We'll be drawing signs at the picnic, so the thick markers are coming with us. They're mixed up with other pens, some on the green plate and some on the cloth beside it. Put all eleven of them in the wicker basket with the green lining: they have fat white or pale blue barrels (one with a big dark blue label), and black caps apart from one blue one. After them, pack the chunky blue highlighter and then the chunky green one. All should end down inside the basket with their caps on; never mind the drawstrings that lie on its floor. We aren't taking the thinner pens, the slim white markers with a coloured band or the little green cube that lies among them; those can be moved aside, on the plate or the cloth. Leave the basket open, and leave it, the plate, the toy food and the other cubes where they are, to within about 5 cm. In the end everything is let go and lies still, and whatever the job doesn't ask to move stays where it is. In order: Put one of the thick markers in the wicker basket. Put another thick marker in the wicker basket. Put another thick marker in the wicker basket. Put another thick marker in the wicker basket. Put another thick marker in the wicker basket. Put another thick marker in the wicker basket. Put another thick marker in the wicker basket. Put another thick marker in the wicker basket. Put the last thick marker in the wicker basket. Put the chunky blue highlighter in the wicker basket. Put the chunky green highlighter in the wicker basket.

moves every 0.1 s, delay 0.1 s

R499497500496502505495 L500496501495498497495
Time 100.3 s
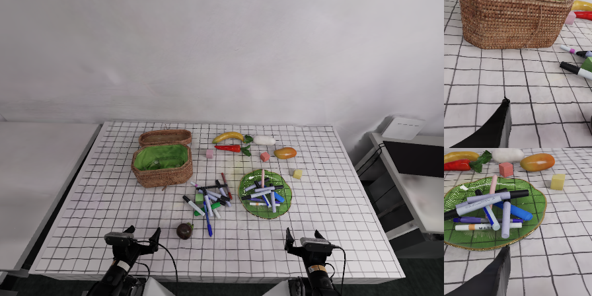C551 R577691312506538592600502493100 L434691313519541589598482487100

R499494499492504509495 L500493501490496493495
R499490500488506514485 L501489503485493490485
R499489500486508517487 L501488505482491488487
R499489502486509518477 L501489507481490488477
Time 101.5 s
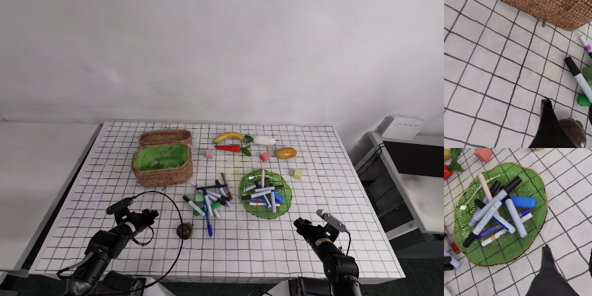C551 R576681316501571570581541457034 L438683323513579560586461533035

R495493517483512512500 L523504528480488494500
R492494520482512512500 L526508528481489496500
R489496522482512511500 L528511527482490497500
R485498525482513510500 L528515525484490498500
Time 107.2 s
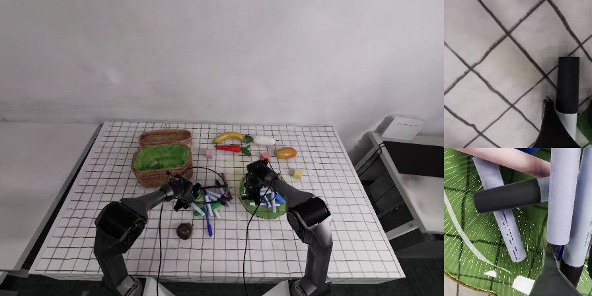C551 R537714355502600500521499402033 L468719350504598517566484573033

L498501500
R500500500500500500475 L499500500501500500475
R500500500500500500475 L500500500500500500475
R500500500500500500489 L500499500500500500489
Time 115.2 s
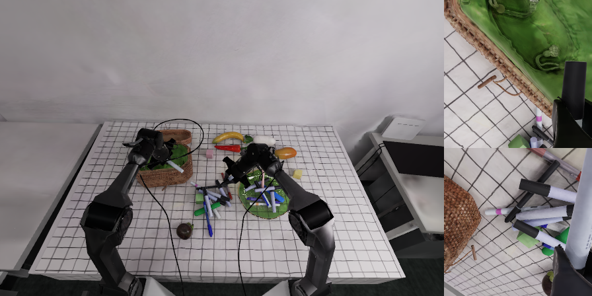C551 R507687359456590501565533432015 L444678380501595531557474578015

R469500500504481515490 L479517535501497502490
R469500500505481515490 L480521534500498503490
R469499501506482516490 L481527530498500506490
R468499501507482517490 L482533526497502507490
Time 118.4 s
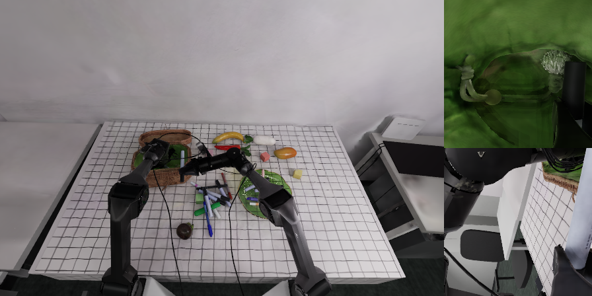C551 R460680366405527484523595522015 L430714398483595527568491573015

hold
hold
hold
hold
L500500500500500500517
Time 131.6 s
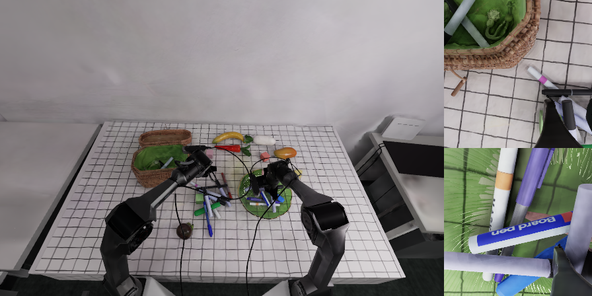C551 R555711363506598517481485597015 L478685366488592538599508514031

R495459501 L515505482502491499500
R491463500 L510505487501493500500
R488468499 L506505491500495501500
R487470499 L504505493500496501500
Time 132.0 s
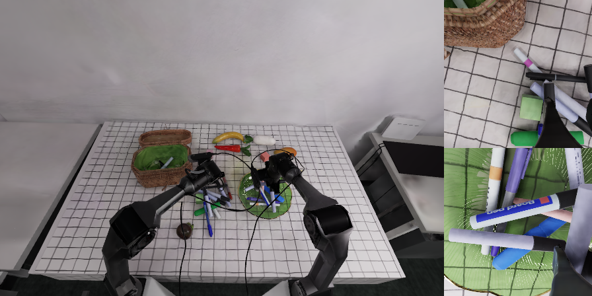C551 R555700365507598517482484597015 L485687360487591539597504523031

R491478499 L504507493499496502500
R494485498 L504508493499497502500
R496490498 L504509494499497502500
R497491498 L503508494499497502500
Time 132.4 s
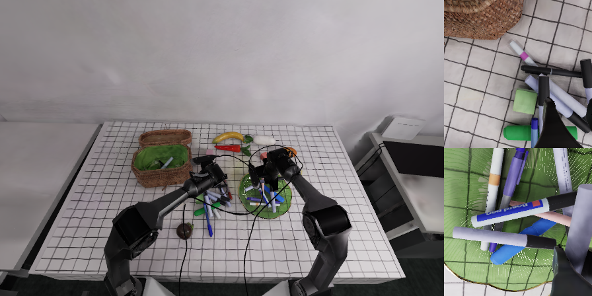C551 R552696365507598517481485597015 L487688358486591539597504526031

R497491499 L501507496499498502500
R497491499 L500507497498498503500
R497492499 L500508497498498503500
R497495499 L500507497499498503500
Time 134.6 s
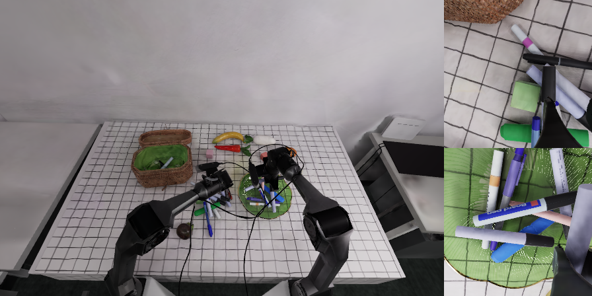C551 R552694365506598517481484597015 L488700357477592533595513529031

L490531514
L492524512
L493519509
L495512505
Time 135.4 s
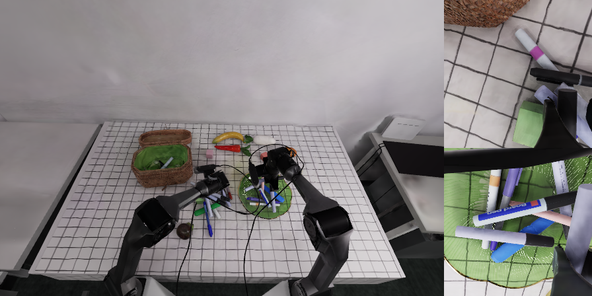C551 R552694365506598517481484597015 L484711361474591531594516530031

L498503501
L498502501
hold
L499501500500499500477
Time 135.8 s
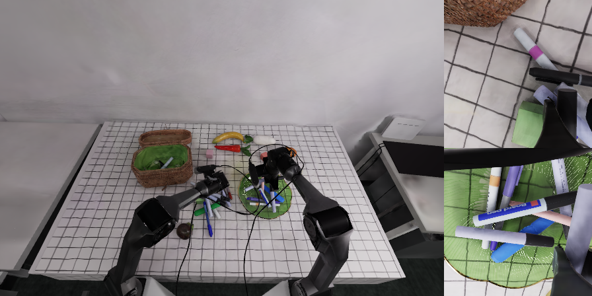C551 R552694365506598517481484597015 L484711361475592531594516529031

L499500500500500500477
L500500500500500500489
L500500500500500500495
L500500500500500500495
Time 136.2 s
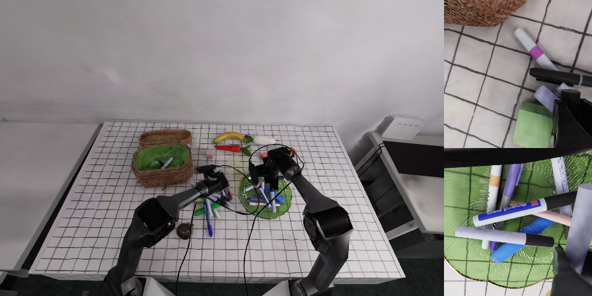C551 R552694365506598517481484597015 L484711361475592531594516530014

L500500500500500500495
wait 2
L500491500
L499482500501500499490
L498466502503501498490
L496451503505501497490
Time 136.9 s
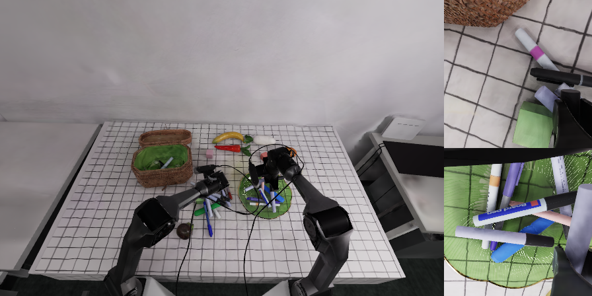C551 R552694365506598517481484597015 L484710362475591532594516530014

L492447505505501497490
L489450506504501497490
L491467504
L496481501
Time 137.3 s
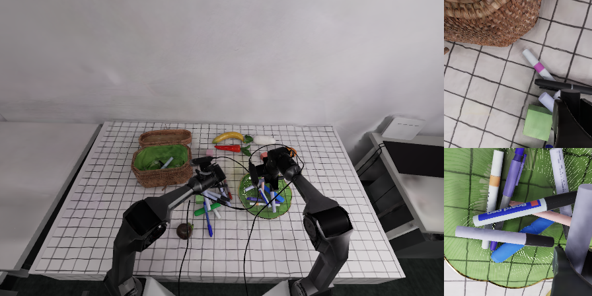C551 R552694365506598517481484597015 L481697364477590536595512530014

L500490499
L502492498
L502492498
L502492498
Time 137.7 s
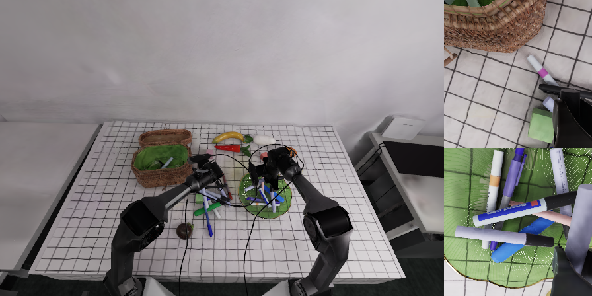C551 R552694365506598517481484597015 L480695365477590537595512530014

L502493498
L502495499
L501497499
hold
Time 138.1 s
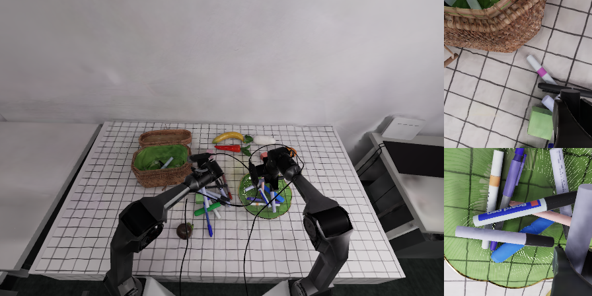C551 R552694365506598517481484597015 L480693364478590537595511530014

hold
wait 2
R496489502501503503490 L494491506500502500490
R492478504502506505490 L487481512501505500490
R484473508504511509490 L480476521500510501490
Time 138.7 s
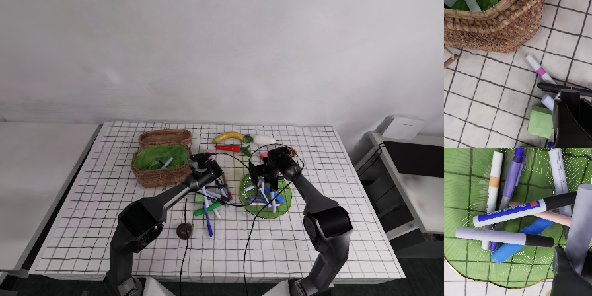C551 R551692365505598518483483597015 L480692365479591537595511528014

R478474510506515513490 L473476527500514502490
R475480511506518515490 L471480529499518503490
R473484512505518516490 L471483530498520503490
R472485514505518517490 L473485531498522504490
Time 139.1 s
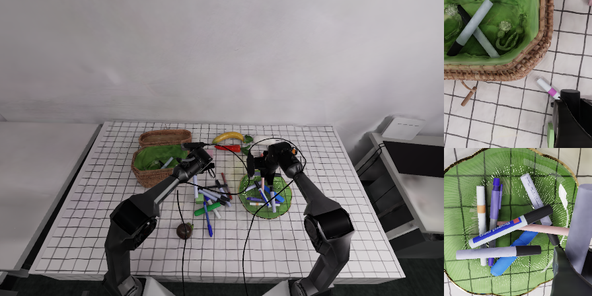C551 R545685367496597522501478598015 L472684373483591538598513513014

R471485517506518518490 L474486533499523504490
R471487517506518518490 L474490534499524504490
R471488518505518518490 L474495534499524505490
R471488518505518519490 L474500535499525505490
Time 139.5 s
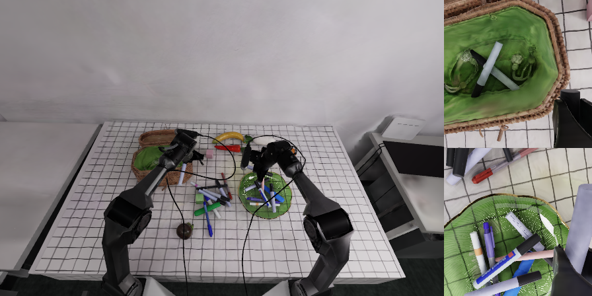C551 R537681371484594529525476594015 L463678383489591540598517488014

R472489519504518519490 L473501536499525505490
R471490519503517519490 L473505536500525504490
R471491518502517520490 L473509535500524504490
R471492518502517520490 L475519531500521503490
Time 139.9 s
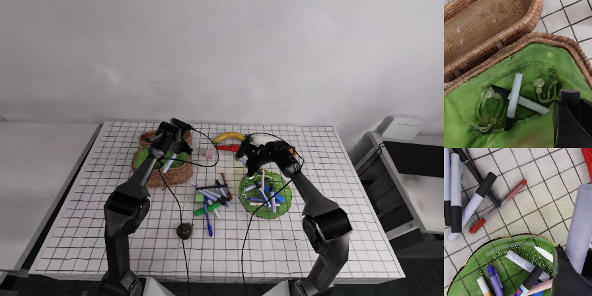C551 R528678375472589536548480586015 L454677394496591541590521461014

R471492519501516520490 L477527529501519501490
R472493518500516520490 L483536521502513498490
R472494518500516521490 L488542515504507496490
R472492519500515521490 L493548510505501495490
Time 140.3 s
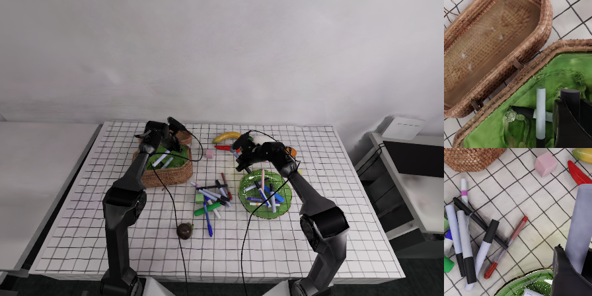C551 R520675380461582543565492575015 L446684401504591541580522444014

R472493518499515521490 L496547508505498494490
R472494517497514521490 L499535508506497495490
R472494518497514522490 L499526508506497495490
R473492519497514522490 L498518507505497497490
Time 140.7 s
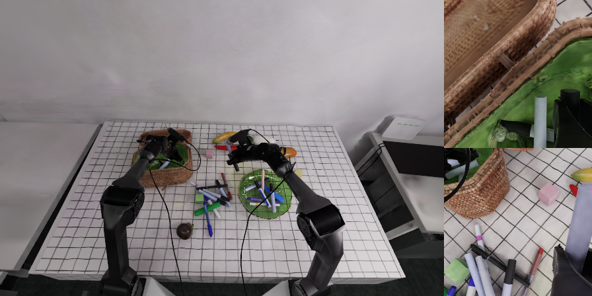C551 R511673384451573548577510563015 L446700402509590543581519445014

R473491519498513522490 L498515506504497498490
R473490519497513522490 L498513505503497498490
R473490519497512523490 L498514505503498498490
R473490519496512523490 L499515504502497498490
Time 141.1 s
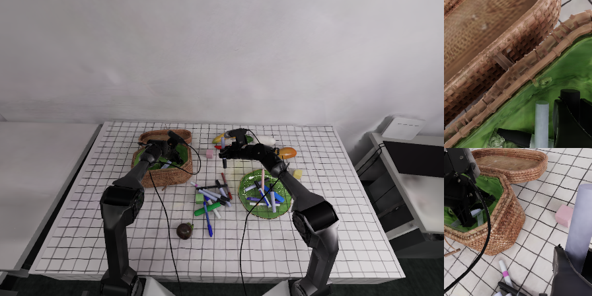C551 R502671389442562552580531551015 L446703403510588547582519447014

R474490518496511523490 L499517504501498498490
R474490518496511523490 L499518503
R475490518495510522490 L500520503500498499490
R477491517496508520490 L499517502
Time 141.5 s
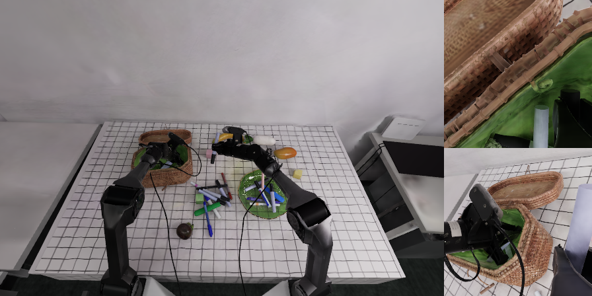C551 R493668393434550556574555539015 L447706404510587548583519448014

R480492516496507518490 L498513502
R484493514498506515490 L497509502
R488495512498505512490 L497508502
R490496511499504509490 L497508502
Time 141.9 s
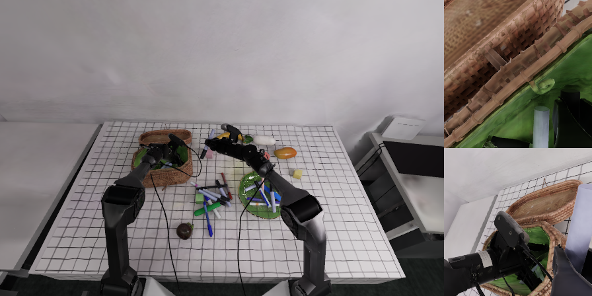C551 R486666396429539559564571530015 L447708404510587548583519448014

R490496510499503508490 L498507501
R491497510499503507490 L499505500
R492497509499503507490 L499503500
R494498508500503506490
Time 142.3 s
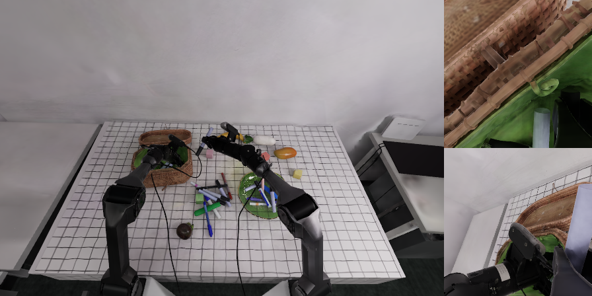C551 R483665399427533560557578526015 L447710404510587548584519449014

R494499507500502505490
R493499508500502505490
R494499508499502505490
R496500506500502503490
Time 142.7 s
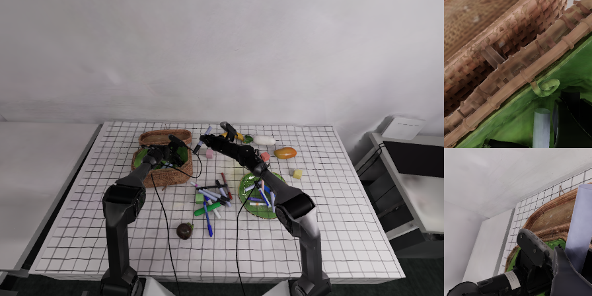C551 R481664400426529561551583523015 L447710404510587548584519449014

R499500505
R500501504
R500501504
R501502504
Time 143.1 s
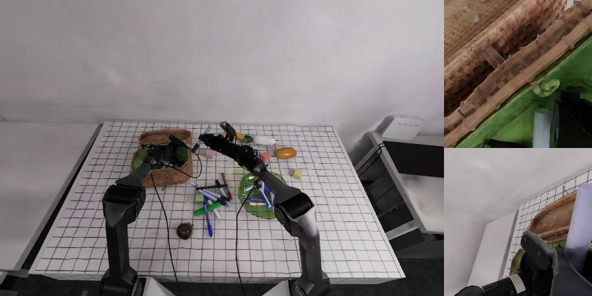C551 R480664400426527561549584522015 L447710404510587548584519449014

R500501504
R500501502
hold
hold
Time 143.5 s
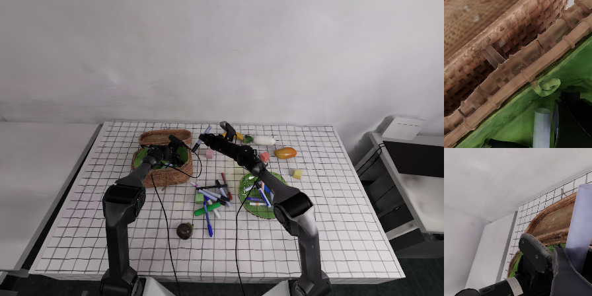C551 R481664401426527562550583523015 L446710404510587548584519449014

hold
L500500500500500500519
L500500500500500500519
L496486496499500498513
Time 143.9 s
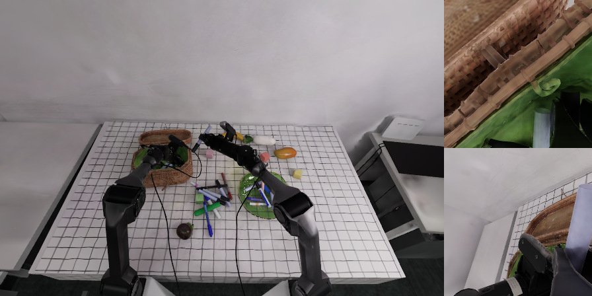C551 R481664401426527562550583523015 L446710404510587548584519449024

L493471493499500496500
L496452486498502491500
L502435482499504487500
L514430478501507485506
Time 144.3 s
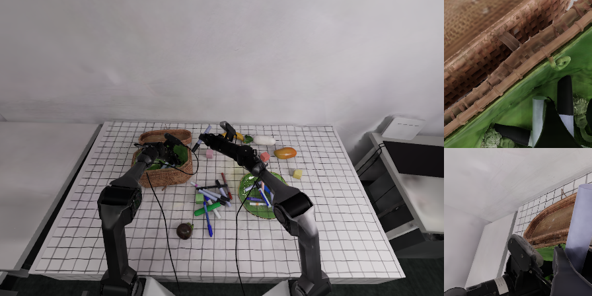C551 R481664401426527562550583523015 L444703401515588545585512449031

L523431474503510484506
L530440473505511485509
L533446473505512486507
L533456476505511488509
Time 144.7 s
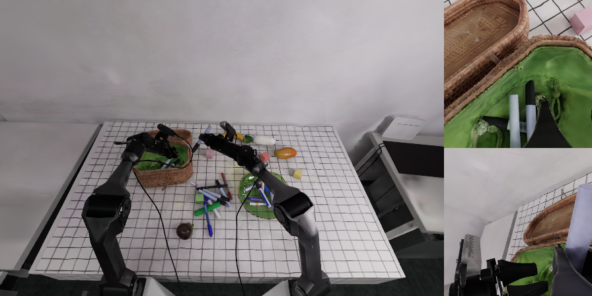C551 R481664401426527562550583523015 L449683395533582546583499444041

L532463478504510489507
L533467480505509490508
L537469481505509490505
L540477487505509491500
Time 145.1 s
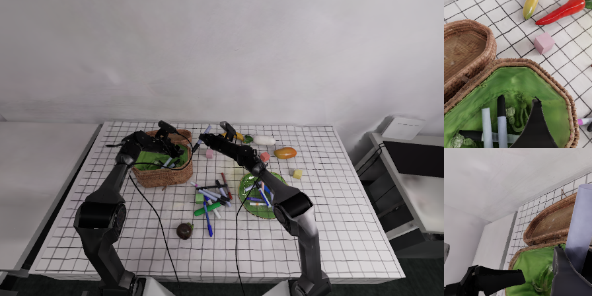C551 R481664401426527562550583523015 L458672389546575547578492438052

L540485494505508492500
L530491497504506495500
L521497501503504497500
L515503504502502499500
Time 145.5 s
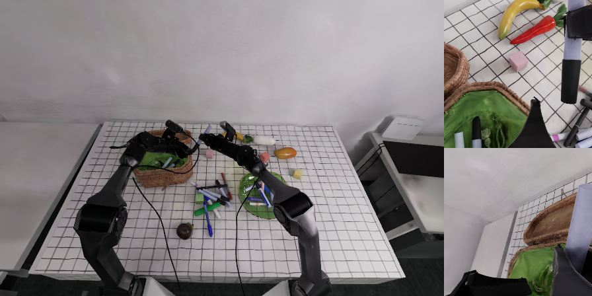C551 R481664401426527562550583523015 L468668387554570547573488433053

L513506505
L513507505
L513506504
L512505504
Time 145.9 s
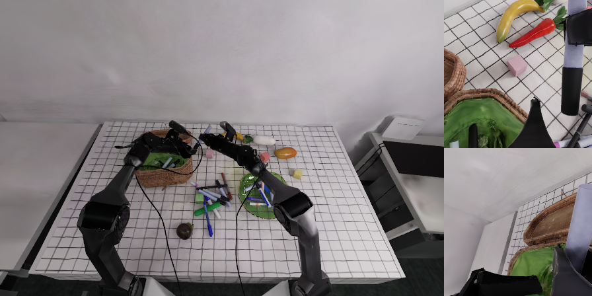C551 R481664401426527562550583523015 L470670389554569547573489432053

L510502503
L510501503
L510500504
L510500504
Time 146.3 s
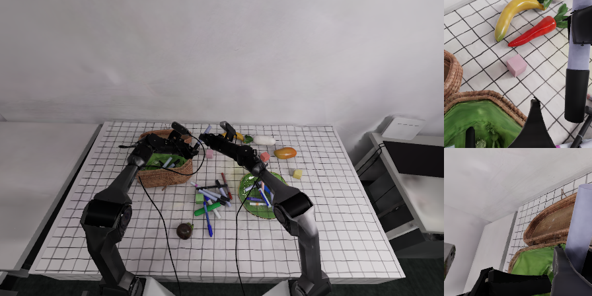C551 R481664401426527562550583523015 L472673390554570547573489432053

L510500504
L511500504
L510499503
L509497502502502499460
